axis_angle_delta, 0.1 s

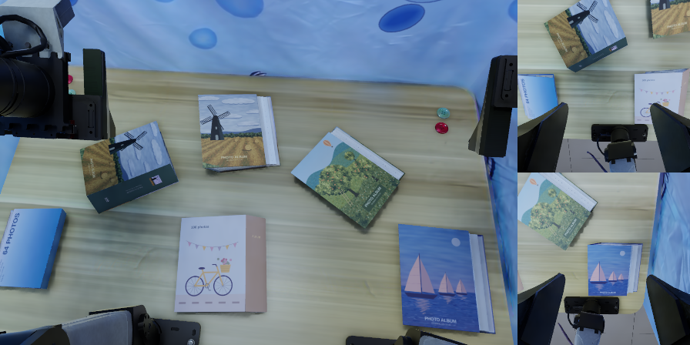R 274 -276 316, 50 0 -87, 1 -100 1, 86. L 270 276 302, 47 1 -88, 0 -100 -1, 87. Camera 56 0 719, 36 6 -93, 8 -100 -4

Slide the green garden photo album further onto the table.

done
